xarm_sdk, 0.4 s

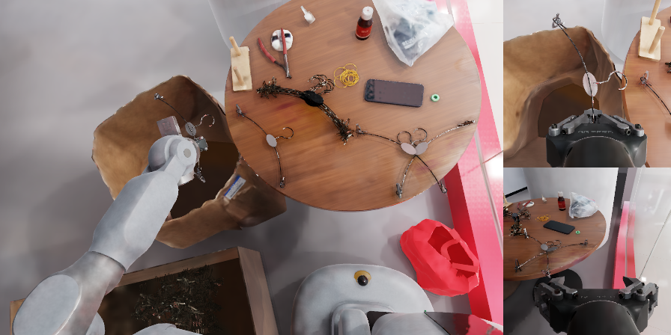R 295 -341 186, 77 23 -60, 29 -96 1, 102. L 493 533 111, 43 14 -89, 33 -94 1, 3. Camera 161 202 1040, 26 17 -95, 4 -99 -16
right.set_servo_cartesian([295.4, -340.8, 186.3, 179.5, -53.3, 17.1])
right.set_gripper_position(850)
left.set_servo_cartesian([493.4, 533.5, 111.0, 179.5, -27.3, 19.6])
left.set_gripper_position(21)

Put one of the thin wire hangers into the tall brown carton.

left.set_servo_cartesian([495.2, 651.7, 78.6, 180.0, -26.9, 18.9])
left.set_gripper_position(0)
